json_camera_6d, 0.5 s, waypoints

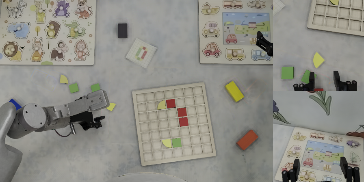R 352 -145 860, -20 -69 69, 97 -23 5, 71. L -112 59 969, 54 -4 84, 34 92 -18, 33. Camera 1019, 0 -19 -98
{"right": {"position": [0.352, -0.145, 0.860], "rotation": [-0.126, -0.680, -0.722, 0.971, -0.233, 0.051], "gripper": 0.071}, "left": {"position": [-0.112, 0.059, 0.969], "rotation": [0.768, -0.379, -0.516, 0.338, 0.924, -0.176], "gripper": 0.033}}

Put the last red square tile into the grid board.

{"right": {"position": [0.352, -0.145, 0.860], "rotation": [-0.126, -0.680, -0.722, 0.971, -0.233, 0.051], "gripper": 0.071}, "left": {"position": [-0.150, 0.060, 0.991], "rotation": [0.781, -0.348, -0.518, 0.301, 0.937, -0.176], "gripper": 0.033}}
